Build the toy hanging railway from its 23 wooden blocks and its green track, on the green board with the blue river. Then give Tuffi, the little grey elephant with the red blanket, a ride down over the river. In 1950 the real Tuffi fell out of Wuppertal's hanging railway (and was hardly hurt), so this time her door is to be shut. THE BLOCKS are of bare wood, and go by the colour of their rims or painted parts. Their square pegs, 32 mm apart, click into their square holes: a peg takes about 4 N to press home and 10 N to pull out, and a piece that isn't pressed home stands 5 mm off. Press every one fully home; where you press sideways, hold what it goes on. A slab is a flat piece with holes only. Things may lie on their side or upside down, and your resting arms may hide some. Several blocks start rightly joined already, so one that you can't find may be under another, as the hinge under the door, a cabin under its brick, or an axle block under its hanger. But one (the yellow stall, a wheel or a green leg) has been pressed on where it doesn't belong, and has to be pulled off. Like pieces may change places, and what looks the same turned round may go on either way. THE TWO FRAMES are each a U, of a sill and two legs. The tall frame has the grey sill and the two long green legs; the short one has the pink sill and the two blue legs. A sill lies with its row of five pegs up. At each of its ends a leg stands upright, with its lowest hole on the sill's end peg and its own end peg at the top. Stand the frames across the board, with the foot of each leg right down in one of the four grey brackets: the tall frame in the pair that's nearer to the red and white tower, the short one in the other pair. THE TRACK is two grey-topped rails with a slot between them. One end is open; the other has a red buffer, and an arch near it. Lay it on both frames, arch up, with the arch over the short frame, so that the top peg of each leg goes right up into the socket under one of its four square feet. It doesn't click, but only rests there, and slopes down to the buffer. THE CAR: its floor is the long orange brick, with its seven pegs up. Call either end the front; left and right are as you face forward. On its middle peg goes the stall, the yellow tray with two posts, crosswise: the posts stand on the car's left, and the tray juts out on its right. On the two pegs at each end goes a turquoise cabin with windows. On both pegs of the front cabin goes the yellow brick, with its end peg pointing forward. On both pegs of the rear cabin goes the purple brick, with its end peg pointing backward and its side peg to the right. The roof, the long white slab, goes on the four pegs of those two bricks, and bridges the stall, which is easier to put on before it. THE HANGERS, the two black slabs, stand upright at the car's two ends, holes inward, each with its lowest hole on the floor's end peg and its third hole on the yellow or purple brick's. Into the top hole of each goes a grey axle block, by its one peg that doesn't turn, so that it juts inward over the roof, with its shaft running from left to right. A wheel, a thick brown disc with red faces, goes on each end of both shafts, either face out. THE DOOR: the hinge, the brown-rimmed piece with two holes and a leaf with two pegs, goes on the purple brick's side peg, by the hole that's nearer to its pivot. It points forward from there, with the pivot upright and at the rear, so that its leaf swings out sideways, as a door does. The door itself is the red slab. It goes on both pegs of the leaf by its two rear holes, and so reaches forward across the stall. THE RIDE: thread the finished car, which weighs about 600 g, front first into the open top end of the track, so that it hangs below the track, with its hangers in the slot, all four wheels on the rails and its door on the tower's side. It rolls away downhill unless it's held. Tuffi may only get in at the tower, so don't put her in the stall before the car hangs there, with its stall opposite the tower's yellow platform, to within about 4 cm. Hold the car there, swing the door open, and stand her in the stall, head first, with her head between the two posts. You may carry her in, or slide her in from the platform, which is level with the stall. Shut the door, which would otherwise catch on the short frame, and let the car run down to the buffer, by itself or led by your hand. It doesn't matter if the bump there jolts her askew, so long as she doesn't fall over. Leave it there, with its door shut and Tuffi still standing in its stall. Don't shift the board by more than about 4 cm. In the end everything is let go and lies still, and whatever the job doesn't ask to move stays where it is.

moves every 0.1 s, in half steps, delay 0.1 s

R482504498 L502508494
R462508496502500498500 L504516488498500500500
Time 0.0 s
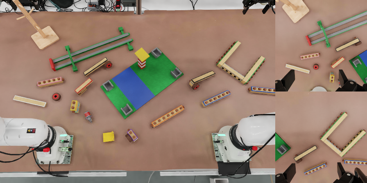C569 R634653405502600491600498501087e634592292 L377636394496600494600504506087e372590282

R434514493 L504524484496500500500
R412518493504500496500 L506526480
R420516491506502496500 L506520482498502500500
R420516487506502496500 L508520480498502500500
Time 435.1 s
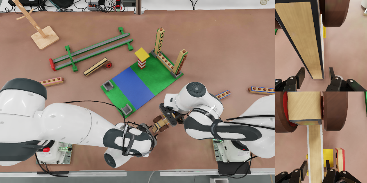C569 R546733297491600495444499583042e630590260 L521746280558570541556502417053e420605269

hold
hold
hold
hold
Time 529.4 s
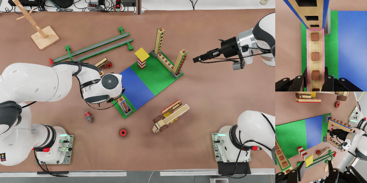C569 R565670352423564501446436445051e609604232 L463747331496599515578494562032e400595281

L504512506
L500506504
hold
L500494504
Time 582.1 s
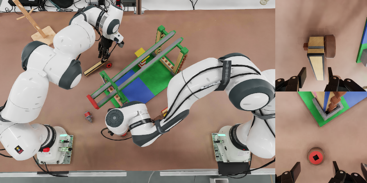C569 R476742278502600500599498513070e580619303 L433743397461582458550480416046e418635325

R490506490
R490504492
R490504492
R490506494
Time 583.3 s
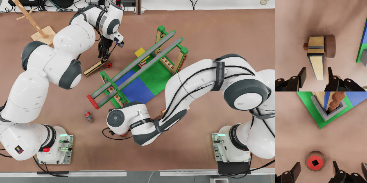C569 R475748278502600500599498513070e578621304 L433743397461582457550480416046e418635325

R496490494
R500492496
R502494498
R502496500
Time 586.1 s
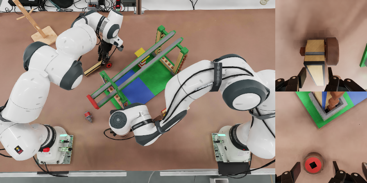C569 R477751278501600501599499513070e577622304 L431749394460581457550480416047e419636325

R484538488 L490514490
R484536490 L492512492
R482534490 L492510492
R482532490 L494508492
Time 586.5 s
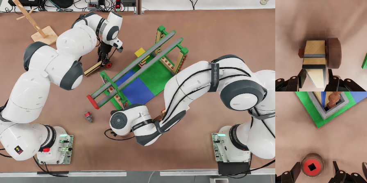C569 R477754278501600501599499513070e577623304 L430751394460581457550480416047e419636325

R482528490498502502493 L494506494
R482526488498502502493 L496504494
R482524488498502502493 L496502494
R488526490 L496500496
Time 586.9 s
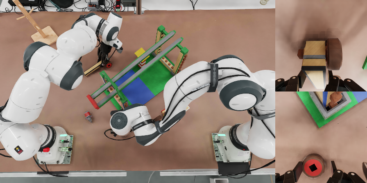C569 R476754278500600501599500513063e576624304 L430752393460581457550480415047e419636325

R488526490 L496498494
R488526490 L496496494
R490522492 L498492494
R490514496 L498492498
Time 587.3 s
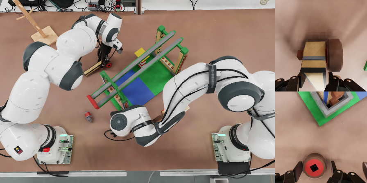C569 R476756277500600501599500513063e575625304 L429753393460582458549481415047e419635324

R488502502 L498496500
R490490506
R496490504500500502493 L498502502500500502489
R500490502502500500493 L498504502500500502489
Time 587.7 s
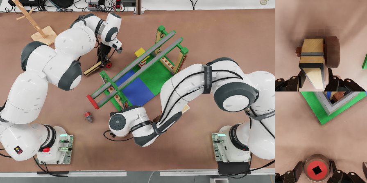C569 R474758277500600500599500512063e573627304 L429752392460582458549481415046e419634324

R504492500500500500494 L500504504500500502489
R504494500 L500504504
R506494500 L500504504
R506494500 L500504504
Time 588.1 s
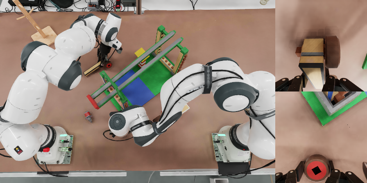C569 R474758277500600500599500512056e573627304 L429752392460582458550481415035e419634324

R506494500 L500504504
R506494500 L500504504
R506494500 L500502504
R506494502 L500502504
R506494502502500500492 L500500504500502500492
R506496502502500498492 L500500504500502500492
R508498502500500498493 L500498504500502500493
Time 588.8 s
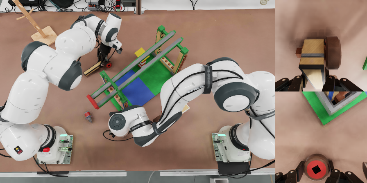C569 R474758277500600500599500512054e574627304 L429752392460582458550481415034e419634324

R508500500
R508500500
R506500500
hold
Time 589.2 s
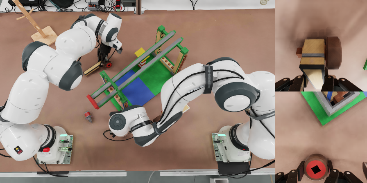C569 R474758277500600500599500512052e574627304 L429752393460582459549481415032e419635324

hold
hold
hold
R500500498500500500460 L500498498500500500468
hold
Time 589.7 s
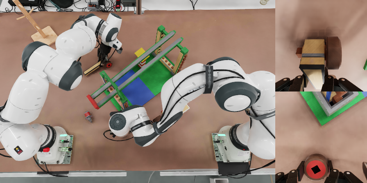C569 R475757277500600500599500512052e574626304 L429752393460582459549482415032e419635324

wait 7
R500498500 L500496498
R500494500 L500494498
R500488500 L500486498
R498480500 L500480498
R500474500 L500470498
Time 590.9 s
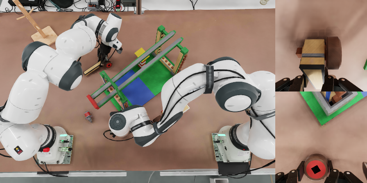C569 R475757277500600500599500512052e574626304 L429752393459582459549482415032e419634324

R502468502 L500462498
R504470504 L500462498
R504472504 L500464498
R506482506 L500476498
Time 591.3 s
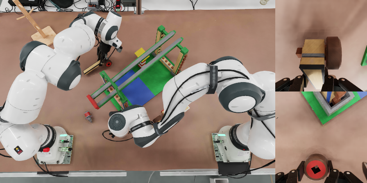C569 R474753276499600500599501511052e575624303 L429748393459582459549481415032e418633323

R506492506 L498486498
R506498506 L498492498
R504502504 L496496496
R502502504 L496496496
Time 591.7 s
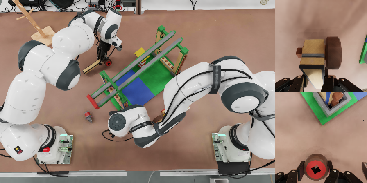C569 R475751276500600501599500511052e576622302 L429746393460582459549481415032e418632323

L498496498
L498496498
L498496498
L498496498
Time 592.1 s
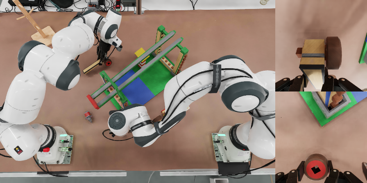C569 R475751277500600501599500512052e577622303 L429746393460582459549481415032e418632323

R498502498 L498498498
R498504498
R498504498
R498504498
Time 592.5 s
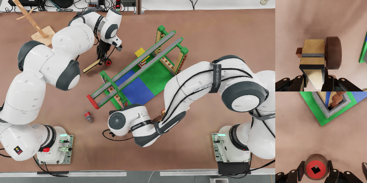C569 R475751277500600501599500512052e577622303 L429746393459582459549482415032e418631322

R498504498
R498504498
R498504498
R498504498
R502488496 L502482502
R504472496 L504462502
R508450494500502500490 L514432502506502502490
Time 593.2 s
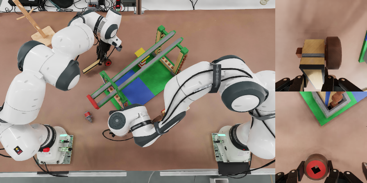C569 R475750277500600500599500512052e577622303 L429745393459582459549482415032e418631322

R512430496 L522408502510506506490
R518406500502504500490 L534382502518508510490
R524390504 L542368500524510512490
R532378504506504500490 L538360494530512512490
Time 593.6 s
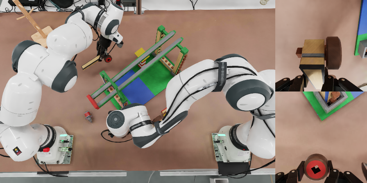C569 R475743274501600496599500511052e579619303 L432732394456583465547487412032e417625317

R540372506508504500490 L530358488534512510490
R546372508508506498490 L510368476540514506490
R548372512506508498490 L496380470542514502490
R550376521506512498490 L480400462544516496490
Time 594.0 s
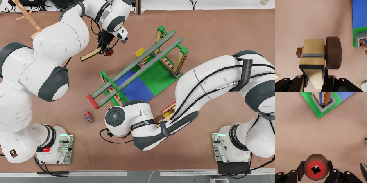C569 R478726272502600495600499508052e587611299 L437711394449585484539506408032e415613306

R552378529506516500490 L468414454544518490490e369386397
R556382535504518498490 L461426450544518488490e347396400
R558384539504520498490 L459430446544520484490
R560386545504522498490 L461434442546520482490
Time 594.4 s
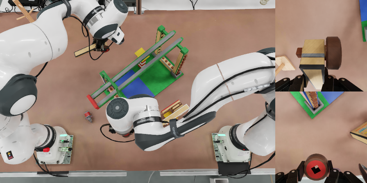C569 R484709272503600492600497501052e597602293 L433697390449585508530527409032e400599292

R560386547506524498490 L465432440546522482490
R560394549506526498490 L471438440544520482490
R559400551506526498490 L475440442542520484490
R550420547508522498490 L482450456534516486490
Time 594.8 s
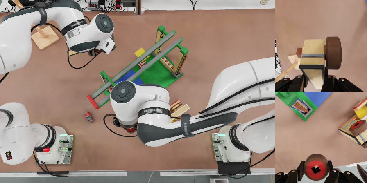C569 R491693276504599487599494490052e606596285 L426688382455583532522545414032e377590280

R550424549508524498490 L482450460534516486490
R550424549506526498490 L482448464536516488490
R544432546504522498490 L486452472532512488490
R543424554504524498490 L488448468534512488490
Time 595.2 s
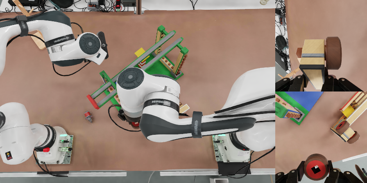C569 R497683279506599484598491480052e613592275 L423683375462579548517557420032e360590271

R543416556504526498490 L488442468538514488490
R537422550504524500490 L488444474534512490490
R537416556504526500490 L492442468536514490490
R541414560502528500490 L494438466538514490490
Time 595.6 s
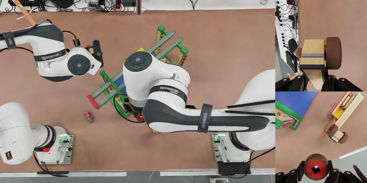C569 R503675285507598482595488470052e616591269 L422678369468572562513568428032e347593264

R537422554502526500490 L496442472534512490490
R537420562500530500490 L506440468536512490490
R537420566500532498490 L514438466538514492490
R533428558500530498490 L516440472534512492490
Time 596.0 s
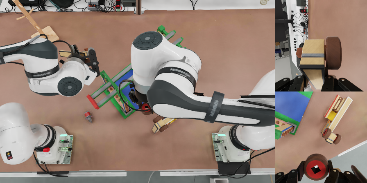C569 R508666291506597478591486461052e618591266 L422674363475562574509578438032e337597258

R531428564500532498490 L532442468534512494490
R531428570500536496490 L548440466536512494490
R527434564500532496490 L550444473532510496490
R525438568498532498490 L566448475528508496490
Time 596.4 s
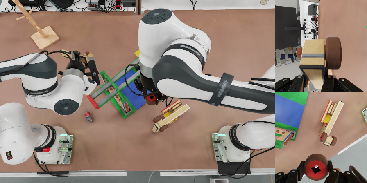C569 R512658300506597475585482451052e619591267 L427669357482551584506586449032e333600254

R521442570498532498490 L578452479524506498490
R519446572496532498490 L588456485522504498490
R515450576496532496490 L602462491518504500490
R511454578494532496490 L616468497516502502490
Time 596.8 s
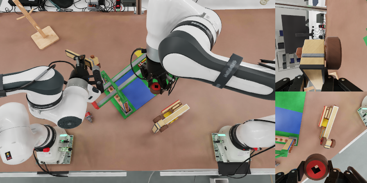C569 R517652309504596473578480441052e619591269 L435666351488543589504590457032e336599253

R507458582492532496490 L626474501512500502490
R501468566494524496490 L602478507510498502490
R501472572496524496490 L606484511508498502490
R503474578498524494490 L610486511506498502490
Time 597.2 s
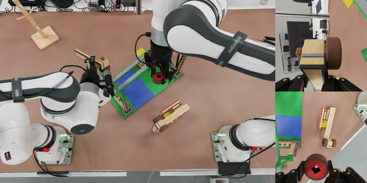C569 R518648317502595469571477434052e618591274 L447664349490539591501592461032e346594257

R507472588498528492490 L620484509
R507476574500522494490 L600482509
R505478580498524494490 L606486507
R505480586500524492490 L610490507504496500490
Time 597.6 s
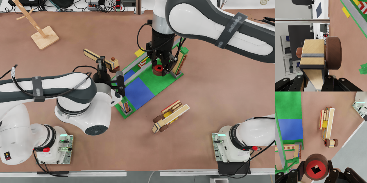C569 R519646325500594465565474429052e617592281 L458664349490538592499592462032e358591260

R505480594500528492490 L620492507502498500490
R501480604498530492490 L628494505
R499482612496534492490 L632498507500498502490
R497486604496530492490 L618500507
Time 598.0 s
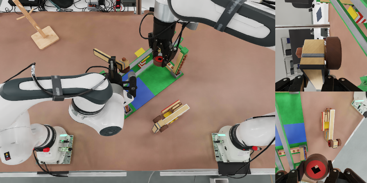C569 R519645335498593463557471423052e616594289 L471664349491538592498592462032e369589264

R483500592496528492490 L614502507
R471512576496526492490 L606502507
R471514556500522492490 L586498507
R466520538502518492490 L576498507500496502490
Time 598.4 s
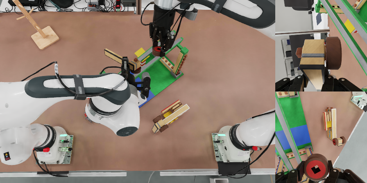C569 R518645345495591459548467419052e614597300 L484665349491538592497592462032e381590268

R466522528504514492490 L568498507
R470516524506512492490 L558496505
R470516522508512494490 L546494504
R472514522510510496490 L536494504
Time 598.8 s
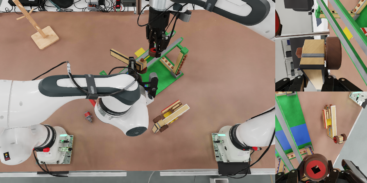C569 R515649346496590457545463419052e612600305 L490665349491538592497592462032e387591269

R472514524510510496490 L528494506
R476514524510510496490 L524494506
R476516524510510496490 L524496506
R476516524510510496490 L522498504
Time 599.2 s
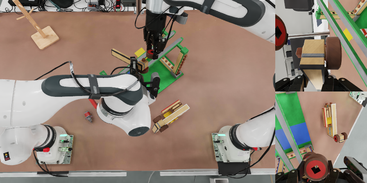C569 R512650345496590456544463419052e611601305 L491664349490537592496593462032e389591270

R476518522510510496490 L518500504
R478516522510510496490 L510502504
R482514524510510496490 L502502504
R488510526510510496490 L496500502
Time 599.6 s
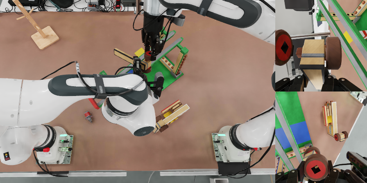C569 R510652344496590456544462419052e610601306 L495664349489537592496593462032e392592271

R490508528510510496490 L494498500
R490508528512510498490 L494498496
R492506522508508498490 L494498496
R494502514506504498490 L494498496
